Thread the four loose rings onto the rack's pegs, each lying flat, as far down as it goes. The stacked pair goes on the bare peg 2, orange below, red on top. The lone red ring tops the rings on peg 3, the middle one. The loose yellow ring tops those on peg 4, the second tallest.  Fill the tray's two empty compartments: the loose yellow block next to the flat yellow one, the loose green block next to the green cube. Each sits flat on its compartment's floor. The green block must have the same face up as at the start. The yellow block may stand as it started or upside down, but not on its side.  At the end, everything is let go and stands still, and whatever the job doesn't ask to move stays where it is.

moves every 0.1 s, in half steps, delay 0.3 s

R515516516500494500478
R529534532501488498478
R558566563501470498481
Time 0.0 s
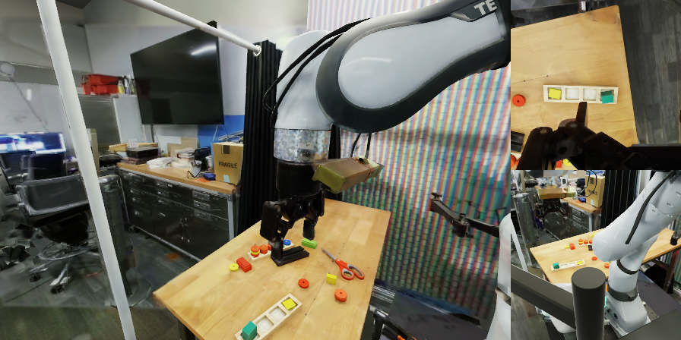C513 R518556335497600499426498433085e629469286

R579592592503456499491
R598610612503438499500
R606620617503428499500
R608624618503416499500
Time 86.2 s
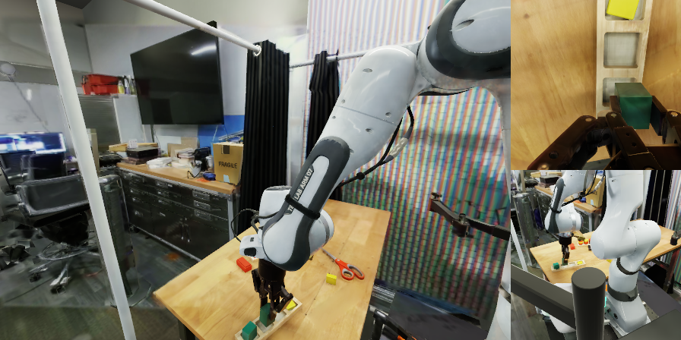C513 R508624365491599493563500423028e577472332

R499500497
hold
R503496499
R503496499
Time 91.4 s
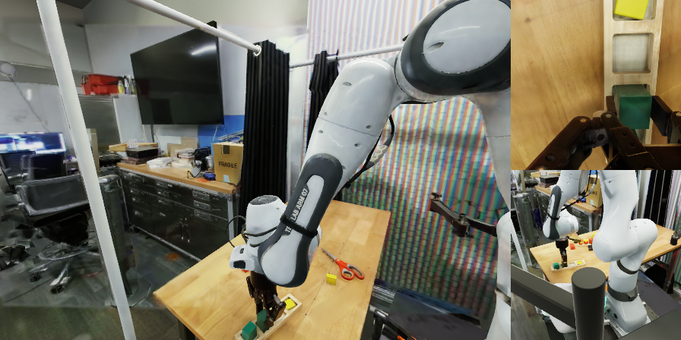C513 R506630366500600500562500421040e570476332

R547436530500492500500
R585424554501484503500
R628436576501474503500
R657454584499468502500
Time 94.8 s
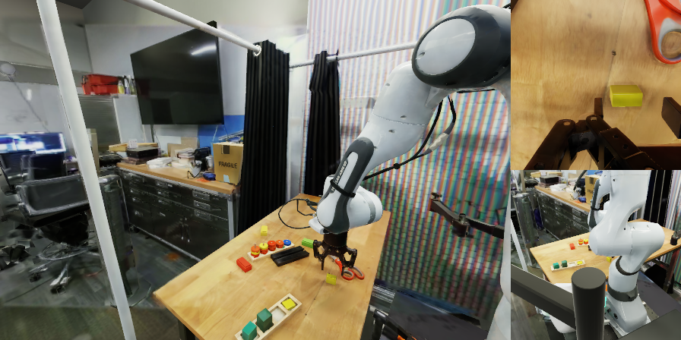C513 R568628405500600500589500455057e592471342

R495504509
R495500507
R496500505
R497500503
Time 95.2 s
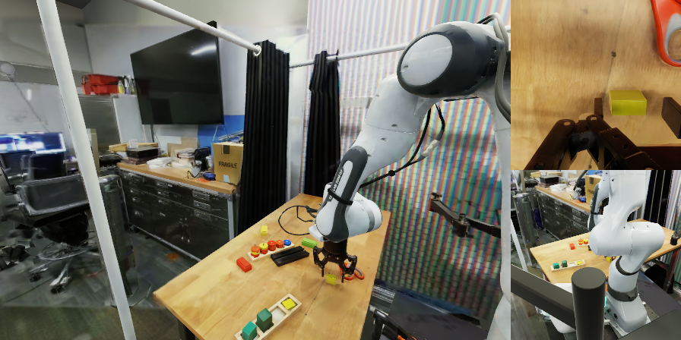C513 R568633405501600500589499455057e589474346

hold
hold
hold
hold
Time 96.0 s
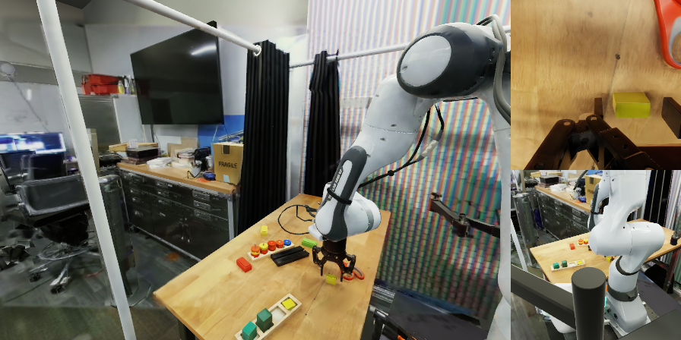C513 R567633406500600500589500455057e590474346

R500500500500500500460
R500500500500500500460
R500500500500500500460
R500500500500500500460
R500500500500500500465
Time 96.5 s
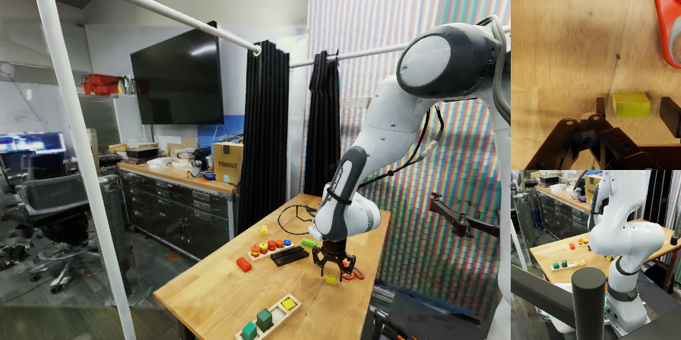C513 R567633405500600500590500455049e590474347

R501500498500500500468
R501500498500500500468
R501500498500500500468
hold
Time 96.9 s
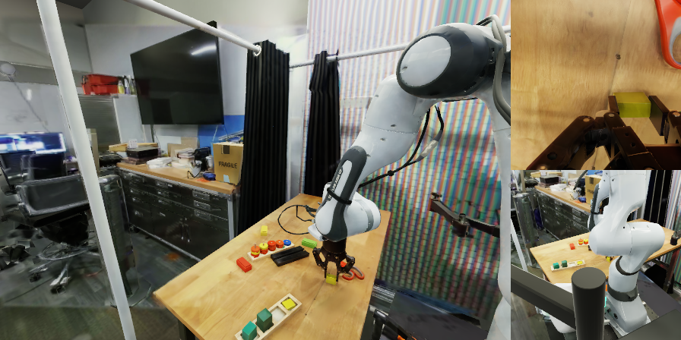C513 R567633406500600500590500455032e590474346

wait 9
R497474497
R492448493
R450426467501510503490
R410406438502518505490
R368418407505530508490
R346434385505540508490
R341458374505546508490
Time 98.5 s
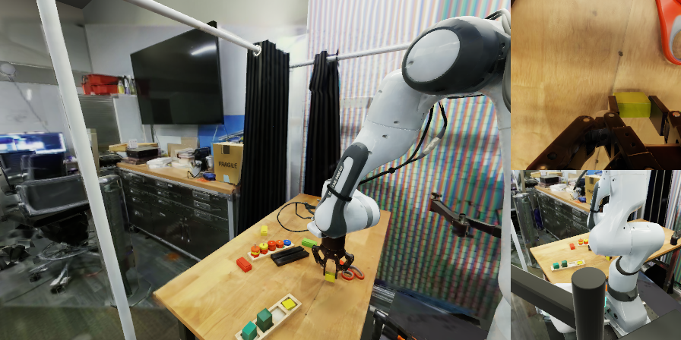C513 R565629405499600500589501454032e590472343

R342476377507550509490
R347494387509548510490
R350508397512544509490
R385530424511534506490
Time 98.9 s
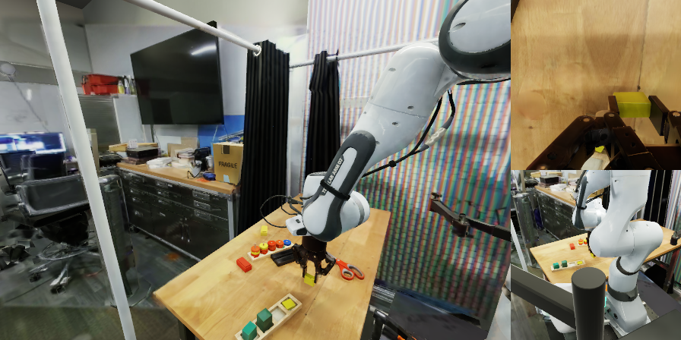C513 R541621390496600503580505440032e589468332

R416550450507526505490
R452544485503516503490
R475532510504512501490
R486518521504508501490
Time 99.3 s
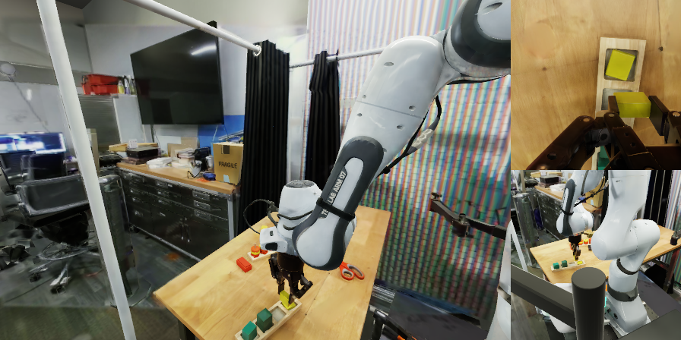C513 R521622373493599507567510426032e583469328

R489506519506504502490
R489500513
R488498510
R489498507
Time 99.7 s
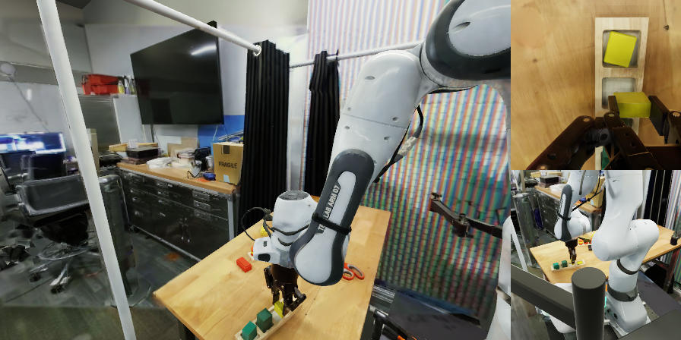C513 R518627371493600507563510423032e578471331

R492500504
R497502503
hold
hold
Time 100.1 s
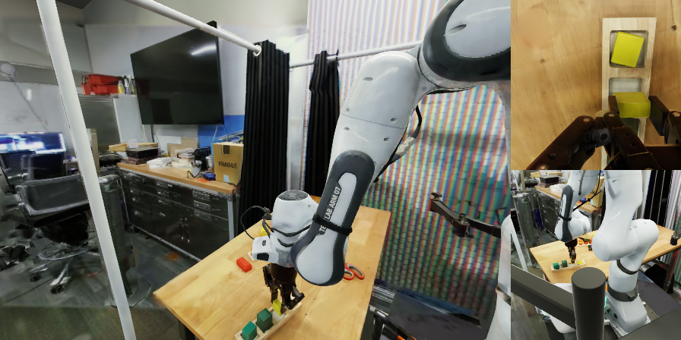C513 R517626372492599509563512423032e577472331

hold
hold
hold
hold
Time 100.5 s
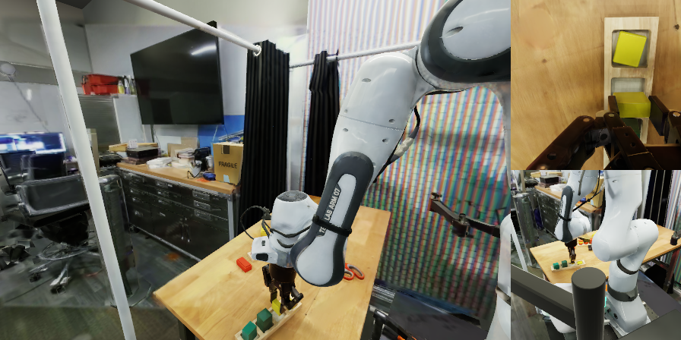C513 R516627373492599510562512423032e576472331

R499504502
R499508504
R499512504
R499512504
R499512502
R499510502
R499508502
R499506502
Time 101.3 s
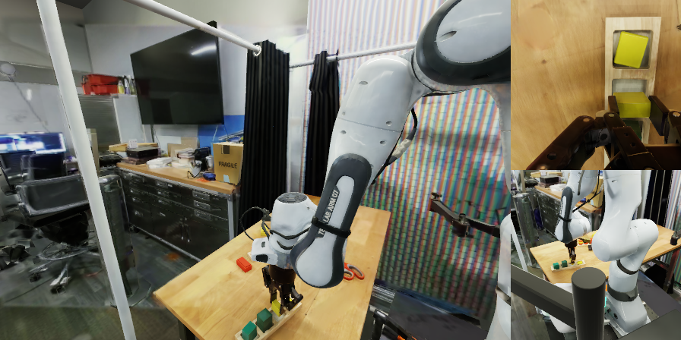C513 R516628373492599510562512423032e576473332

R500504500
R500504500
hold
R501502498
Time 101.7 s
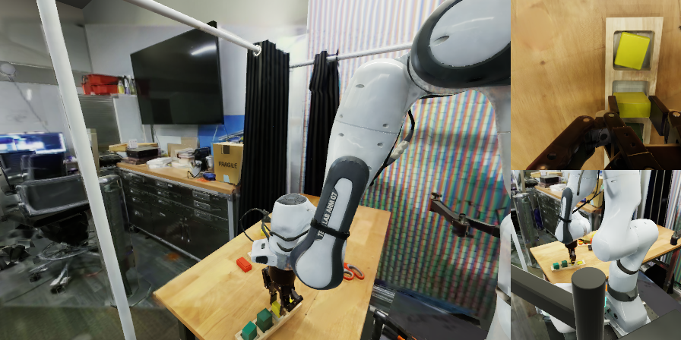C513 R516629373492599509563512423032e575473333

R503502497
R503502497
R504502495
R504504495
R504504495498502499490
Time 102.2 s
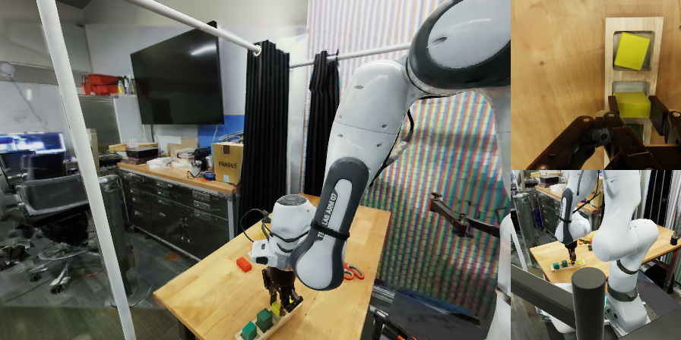C513 R516630373492599509563512423032e574474333

R504506495497502497490
R503506497493502495490
R503506497492502493490
R503506499487500489490
R503506499485500488490
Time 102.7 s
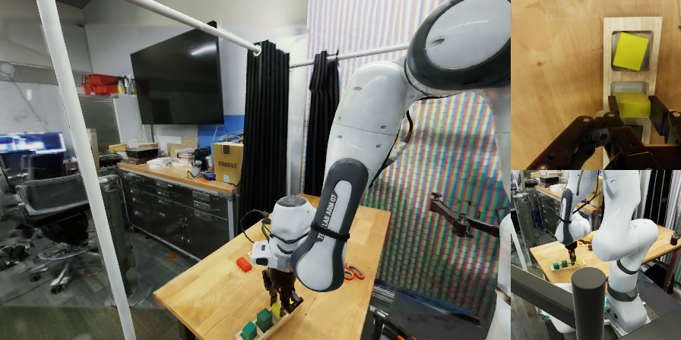C513 R516630373493599509562512423032e574474333

R501506498483500488490
R498506499484500490490
R499504496486498493490
R500502494489498494490
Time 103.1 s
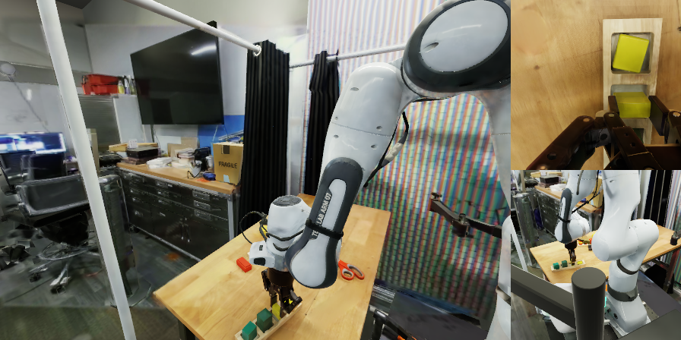C513 R516631373496600506562507422032e573475334

R501502492491498497490
R503502491491498497490
R504502489492498497490
R503502491492498497490
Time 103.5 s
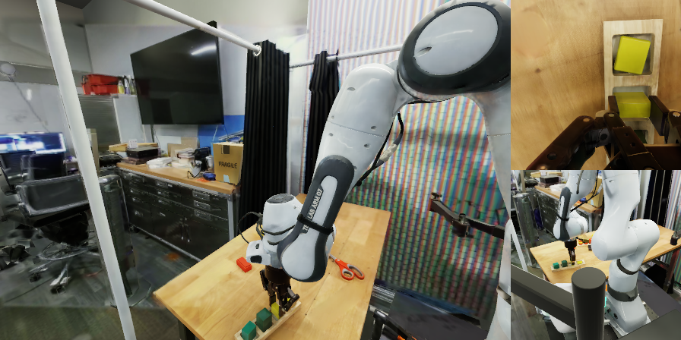C513 R516632374499600504562503421032e573475336

R503502492
R502500494
hold
hold
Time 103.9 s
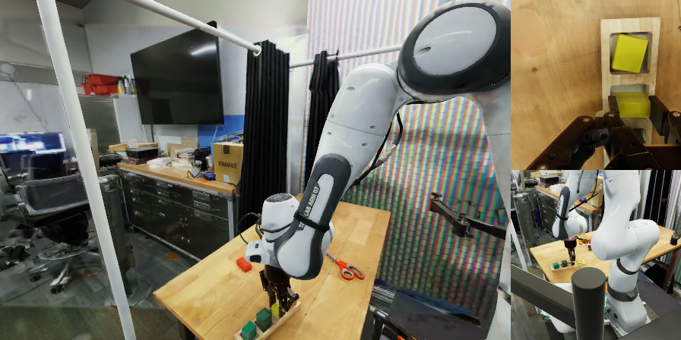C513 R516632373500600501562501421032e573475336

hold
R503500499500500500529
R503500499500500500529
R503500499500500500529
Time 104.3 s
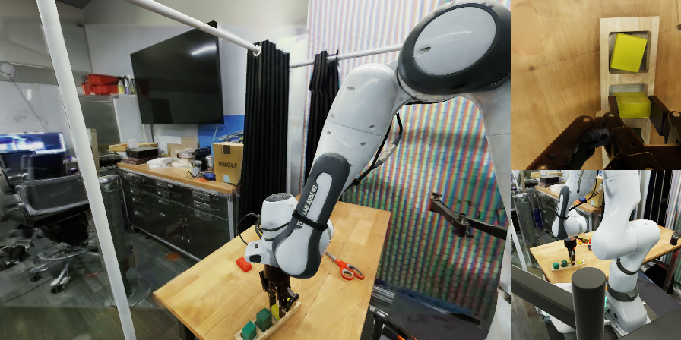C513 R516632373500600500562499422032e573475337

R500498500502500501521
R499496502502500501512
R499496504
R499496504
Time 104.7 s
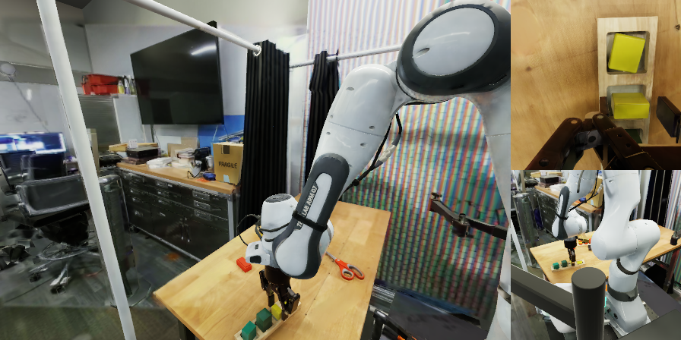C513 R516632372501600499562499422053e573476337

R499496504
R499496504
R499496504
R499496504
R499496504
R499496502
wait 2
R502488501
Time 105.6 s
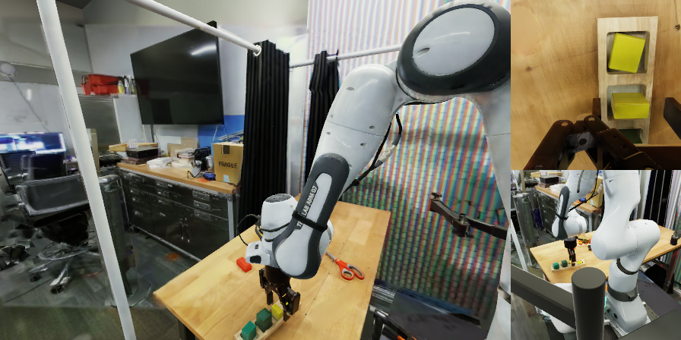C513 R516632373501600499562499422060e573476337

R502476501
R503440499
R505408498
R509364493
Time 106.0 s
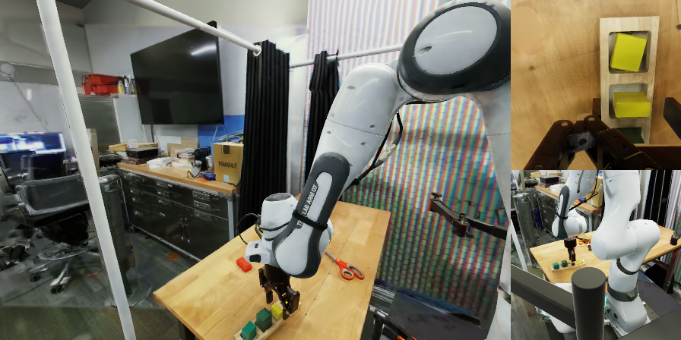C513 R516631373500600500562500422060e574475336

R511330487
R513320481
R515322482
R515378482
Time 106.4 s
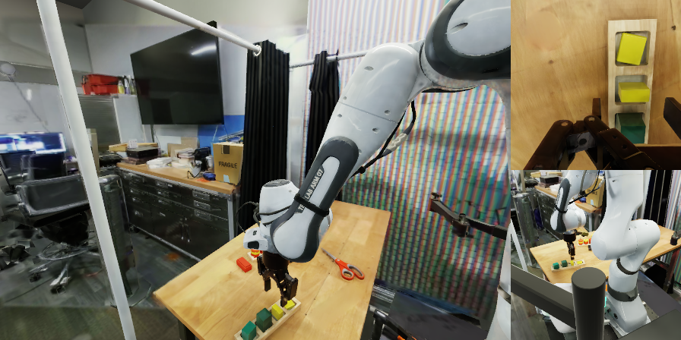C513 R515620375500600502562501422060e580471330

R512432483
R510478484494498500500
R508506484492498497500
R506512489494498498500
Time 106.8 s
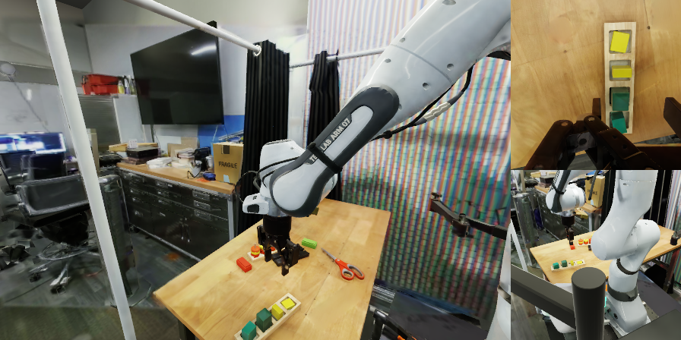C513 R515595375499600503562503421060e594464317

R503508497
hold
hold
R495498502
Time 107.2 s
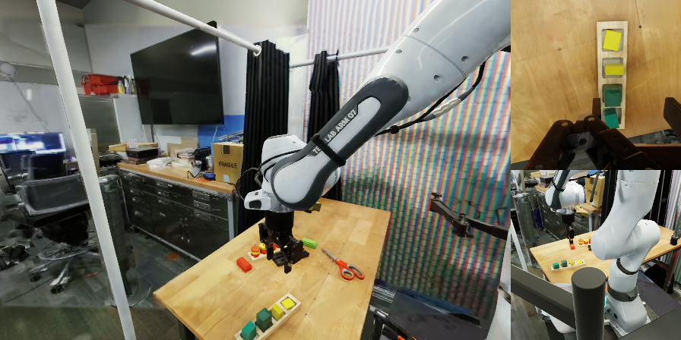C513 R516594373500600501563500422060e597463315

R495498502
R495498502
R495498502
R495498502
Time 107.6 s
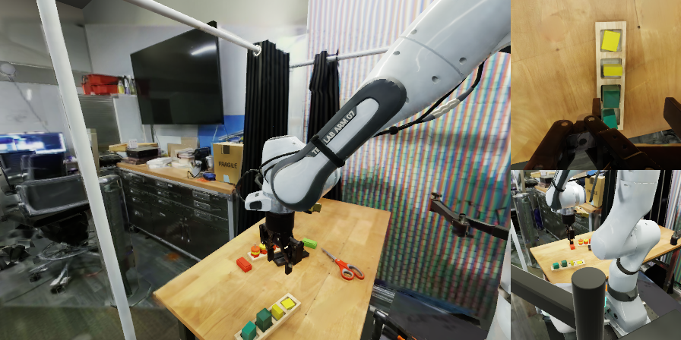C513 R517594373500600500563500422060e596464315

R497498503
hold
hold
hold
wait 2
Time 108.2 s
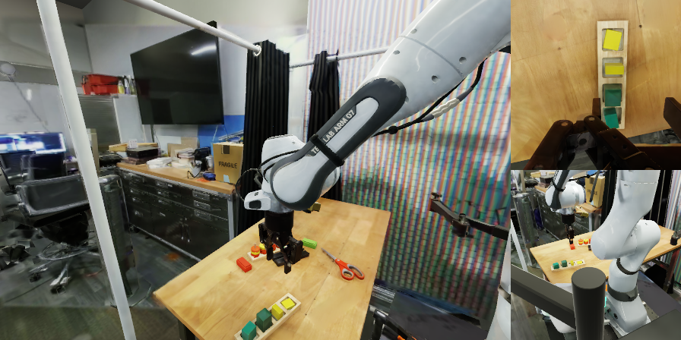C513 R516594373500600500563500422060e596464315

hold
hold
hold
hold
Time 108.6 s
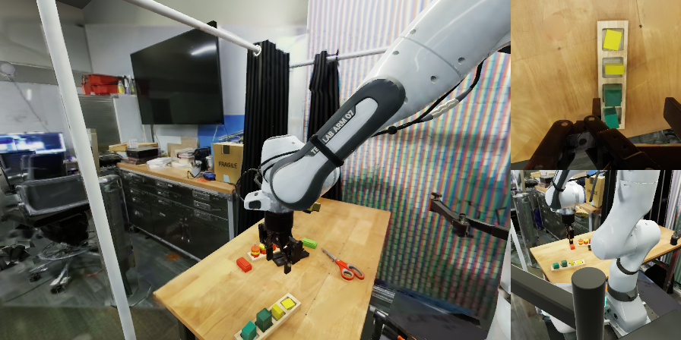C513 R516594373500600500563500422060e596464315

hold
hold
hold
hold
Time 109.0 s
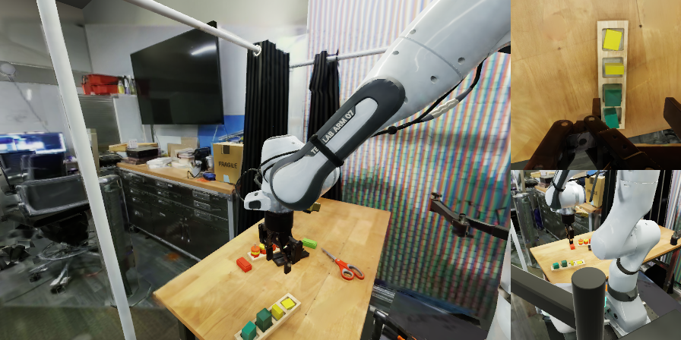C513 R516594373500600500563500422060e596464315

hold
hold
hold
hold
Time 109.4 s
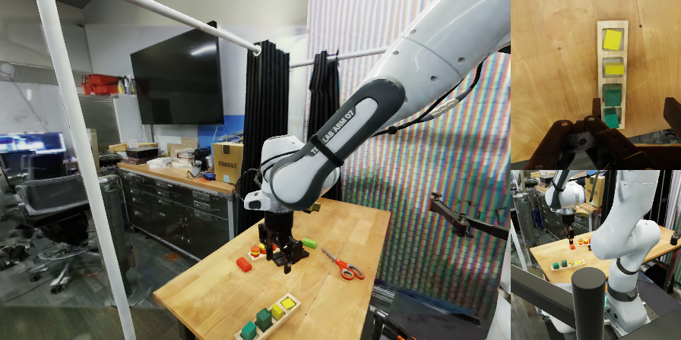C513 R516594373500600500563500422060e596464315

done
